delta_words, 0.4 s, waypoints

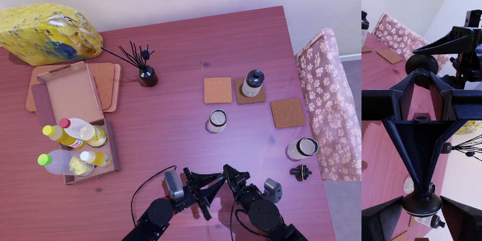R 55 686 23, -46 51 73, -24 -86 45, 55. L 28 685 6, 89 0 46, 40 -51 -77, 22. Camera 851, -12 96 25, 99 12 0

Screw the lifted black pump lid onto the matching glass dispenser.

R left 1 down 1 open 33 L tipaway 0 close 21
